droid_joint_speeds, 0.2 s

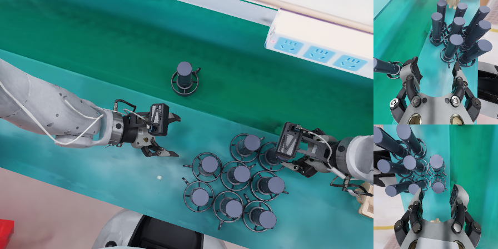R joints -19 -24 18 -103 -18 -49 55, 393 -207 228, 4 50 -87, 100 -7 1, 68. L joints 155 71 -99 -108 1 2 49, 347 63 181, 23 -85 -48, -96 -27 0, 79. Camera 231 -3 942, 20 6 -98, 30 -95 0

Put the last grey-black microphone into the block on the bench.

[0.00, 0.00, 0.00, 0.00, 0.00, 0.00, 0.00, 0.43, -0.05, -0.08, -0.05, 0.20, -0.26, -0.18, -0.15, 0.34]
